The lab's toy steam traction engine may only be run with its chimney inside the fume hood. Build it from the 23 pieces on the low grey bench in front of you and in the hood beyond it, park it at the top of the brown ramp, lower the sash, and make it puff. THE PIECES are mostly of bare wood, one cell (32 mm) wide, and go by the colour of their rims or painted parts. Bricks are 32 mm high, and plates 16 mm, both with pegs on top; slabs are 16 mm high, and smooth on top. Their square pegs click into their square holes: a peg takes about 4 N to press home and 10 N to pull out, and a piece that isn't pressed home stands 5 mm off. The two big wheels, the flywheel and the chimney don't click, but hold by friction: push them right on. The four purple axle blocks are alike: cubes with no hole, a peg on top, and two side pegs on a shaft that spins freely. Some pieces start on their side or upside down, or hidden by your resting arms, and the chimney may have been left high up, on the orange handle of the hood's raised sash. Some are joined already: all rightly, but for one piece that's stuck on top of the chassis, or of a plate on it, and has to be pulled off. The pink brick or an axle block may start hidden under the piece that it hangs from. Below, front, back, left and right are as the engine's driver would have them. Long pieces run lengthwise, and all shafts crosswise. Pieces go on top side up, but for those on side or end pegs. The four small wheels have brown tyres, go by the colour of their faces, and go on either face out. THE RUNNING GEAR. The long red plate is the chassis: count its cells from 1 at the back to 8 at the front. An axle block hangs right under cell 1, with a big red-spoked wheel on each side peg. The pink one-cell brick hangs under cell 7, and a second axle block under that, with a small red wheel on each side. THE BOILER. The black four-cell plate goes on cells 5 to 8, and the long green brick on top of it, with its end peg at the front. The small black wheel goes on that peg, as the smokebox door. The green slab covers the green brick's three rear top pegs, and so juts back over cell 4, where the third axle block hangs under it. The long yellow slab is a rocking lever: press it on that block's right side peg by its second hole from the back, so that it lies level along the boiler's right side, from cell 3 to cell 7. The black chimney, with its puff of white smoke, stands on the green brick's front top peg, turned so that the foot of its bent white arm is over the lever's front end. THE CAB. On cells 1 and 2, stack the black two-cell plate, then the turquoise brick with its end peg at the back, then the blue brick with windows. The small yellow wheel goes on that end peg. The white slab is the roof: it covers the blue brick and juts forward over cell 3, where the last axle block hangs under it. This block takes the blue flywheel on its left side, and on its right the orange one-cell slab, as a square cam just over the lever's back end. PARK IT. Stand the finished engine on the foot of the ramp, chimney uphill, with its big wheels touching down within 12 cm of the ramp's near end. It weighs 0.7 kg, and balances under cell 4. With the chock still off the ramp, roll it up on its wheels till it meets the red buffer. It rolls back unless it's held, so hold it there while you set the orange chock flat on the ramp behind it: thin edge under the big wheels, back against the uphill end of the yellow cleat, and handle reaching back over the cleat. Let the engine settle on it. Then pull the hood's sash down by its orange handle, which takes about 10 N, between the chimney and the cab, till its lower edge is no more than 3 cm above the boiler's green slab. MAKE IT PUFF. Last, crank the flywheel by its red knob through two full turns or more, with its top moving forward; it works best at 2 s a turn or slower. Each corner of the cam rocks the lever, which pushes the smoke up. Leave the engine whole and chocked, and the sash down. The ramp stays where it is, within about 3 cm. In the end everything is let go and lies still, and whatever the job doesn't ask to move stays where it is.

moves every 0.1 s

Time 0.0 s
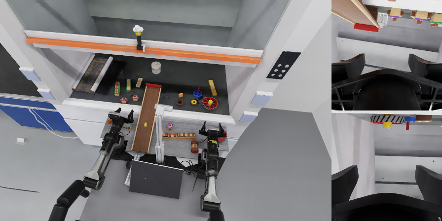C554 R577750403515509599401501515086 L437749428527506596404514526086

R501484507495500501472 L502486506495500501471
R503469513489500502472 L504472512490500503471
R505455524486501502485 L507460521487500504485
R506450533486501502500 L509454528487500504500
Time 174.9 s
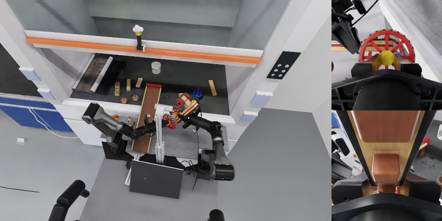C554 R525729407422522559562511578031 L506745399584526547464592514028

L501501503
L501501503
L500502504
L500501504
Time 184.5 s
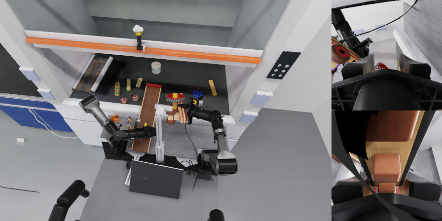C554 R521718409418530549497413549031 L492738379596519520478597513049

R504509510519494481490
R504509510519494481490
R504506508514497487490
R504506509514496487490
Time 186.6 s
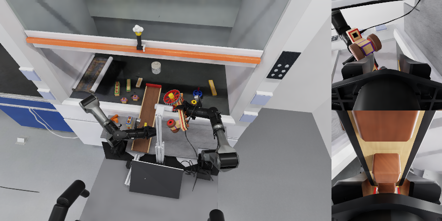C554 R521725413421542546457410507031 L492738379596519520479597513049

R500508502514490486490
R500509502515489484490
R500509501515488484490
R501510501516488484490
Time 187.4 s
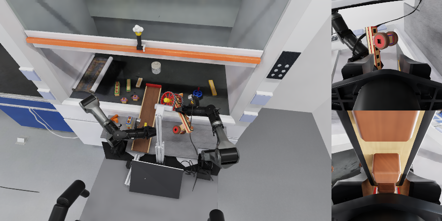C554 R521731414425552540435433464031 L492738379596519520479597513049

R501509501515486485490
R501510500515486485490
R501509501515486485490
R501509500515486485490
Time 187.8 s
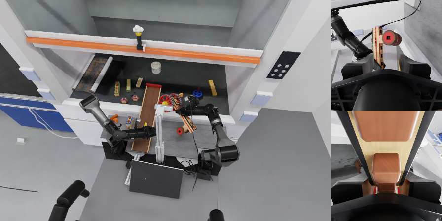C554 R521734414427557537433451444031 L492738379596519520479597513049

R502509501515485485490
R502509501515485485490
R503509501515485485490
R503509501515485486490
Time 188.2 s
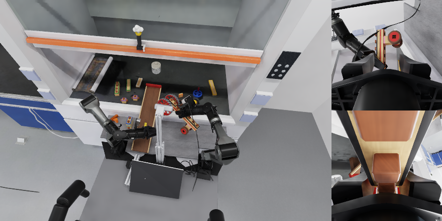C554 R521737415429562535439472426031 L492738379596519520479597513049

R503509501515485486490
R502509501515485486490
R502509501515484486490
R503509502515484486490
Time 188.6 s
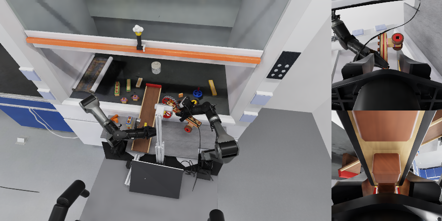C554 R521740415432566532452492413031 L492738379596519520479597513049

R504510501514484486490
R504512500513484485490
R505523495507485486490
R506533490502487488490
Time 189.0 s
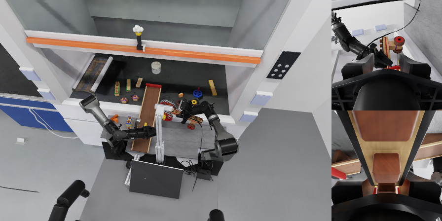C554 R522745415436571528469508405031 L492738379596519520479597513049

R506529490499492491490
R507533484494495493490
R508536481491498494490
R507534480490498495490
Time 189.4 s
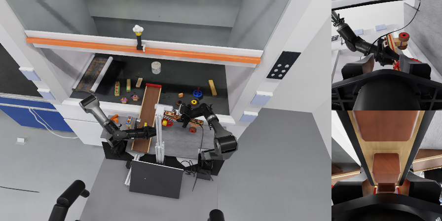C554 R523754411438576520474504404031 L492738379596519520479597513049

R507533481490499496490
R506529482492499496490
R505526483492499497490
R504523484493499497490
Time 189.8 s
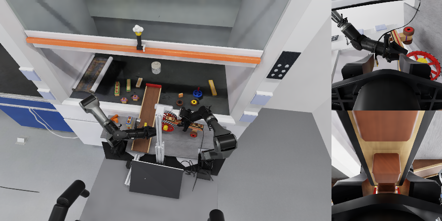C554 R525762408441579514474498403031 L492738379596519520479597513049

R503516486494498498490
R502514488496499499490
R502514489496499499490
R502515490496499499490
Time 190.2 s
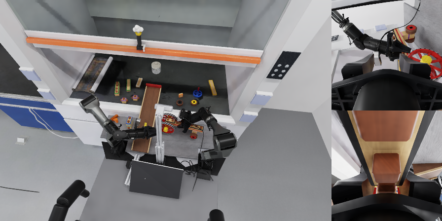C554 R525765407441580514474497404031 L492738379596519520479597513049

R502514490496498499490
R502514489497498499490
R501514488497498499490
R501512488496498499490
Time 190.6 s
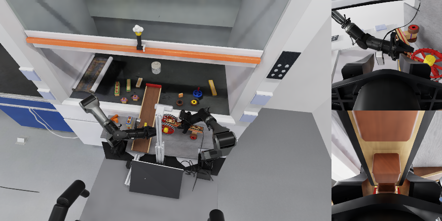C554 R525768408442580514473497404031 L492738379596519520479597513049

R502508488496498499490
R502506488496498499490
R501505488496498499490
R501505487496498499490
R501505488496498499490
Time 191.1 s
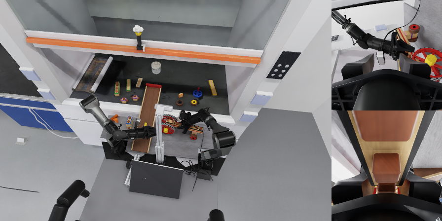C554 R525769407442580513473497404031 L492738379596519520479597513049

R501504489497498500490
R501503491498498500490
R501501493
R500499497
